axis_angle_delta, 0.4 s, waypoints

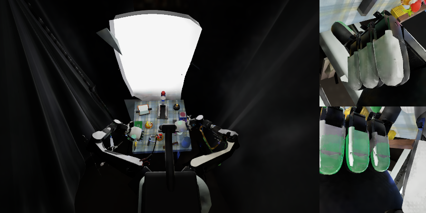R 368 -147 49, -25 -1 -97, 6 -100 0, 15, tips 50 97 67, 58 65 76, 27 85 -5, 45 78 -12, 57 80 -32. L 281 235 52, -51 6 -86, -12 -99 0, 22, tips 37 -98 72, 40 -53 78, 18 -76 6, 34 -76 -8, 48 -75 -21. Camera -171 38 1256, 55 -1 -84, -1 -100 0

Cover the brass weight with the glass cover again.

right position: 0.0 0.0 0.0; rotation: 0.18 0.63 0.75 0.1; gripper: 0.0
left position: -0.2 0.5 -0.8; rotation: 0.21 0.88 0.42 1.3; gripper: 2.9; thumb: 0.0 0.0 0.0; index: 0.0 0.0 0.0
